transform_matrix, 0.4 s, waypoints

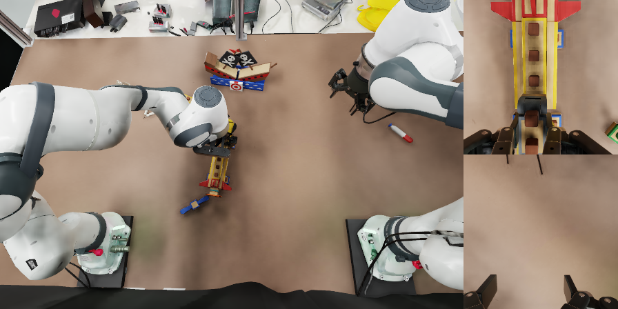R 399 -327 290, 0 0 -100, -74 -67 0, 81. L 323 83 108, -1 0 -100, 15 99 0, 32. Camera 10 0 946, 31 4 -95, 1 -100 -4
right matrix: 0.669 -0.743 -0.003 0.399 -0.743 -0.669 -0.002 -0.327 0.000 0.004 -1.000 0.290; gripper: 0.081
left matrix: -0.988 0.151 -0.007 0.323 0.151 0.989 -0.004 0.083 0.007 -0.005 -1.000 0.108; gripper: 0.032

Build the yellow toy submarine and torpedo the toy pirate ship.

right matrix: 0.670 -0.742 -0.003 0.399 -0.742 -0.670 -0.002 -0.327 0.000 0.004 -1.000 0.290
left matrix: -0.988 0.151 -0.012 0.322 0.151 0.989 0.004 0.085 0.013 0.002 -1.000 0.093; gripper: 0.000
